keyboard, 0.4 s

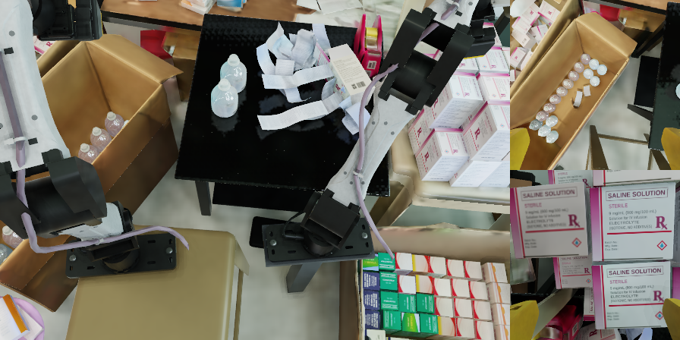R 425 687 615, 27 96 -4, -2 -4 -100, 87. L -286 574 504, -5 88 48, 100 1 9, 94. Camera 895, 3 91 42, 100 -4 0

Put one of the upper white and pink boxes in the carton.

R> d6 f4 s13 k2 q2 l2 z7
